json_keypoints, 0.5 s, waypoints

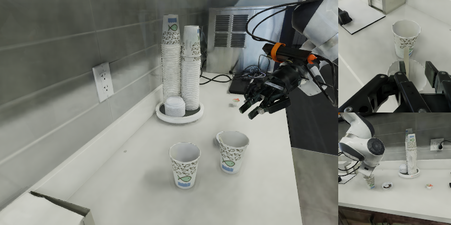R 468 39 197, 25 81 -53, 95 -30 0, 31. Camera 222 535 475, 68 -56 -47, -65 -76 -4
{"arm": {"points": [437.8, -58.2, 260.0, 444.0, 46.8, 196.8, 492.7, 31.6, 196.9]}}

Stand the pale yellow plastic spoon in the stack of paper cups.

{"arm": {"points": [438.4, -58.5, 258.6, 444.7, 46.1, 194.8, 493.2, 30.9, 195.0]}}
